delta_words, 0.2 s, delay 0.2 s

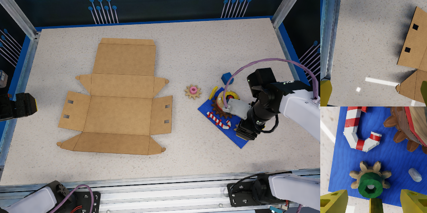R 287 649 228, 0 100 3, 49 -2 87, 54. L -423 505 224, -9 94 33, 97 1 23, 93. Camera 696, -1 91 42, 100 1 0

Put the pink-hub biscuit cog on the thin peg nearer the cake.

R left 9 up 79 away 6 tipnear 1 cw 2 open 1 L right 0 open 1
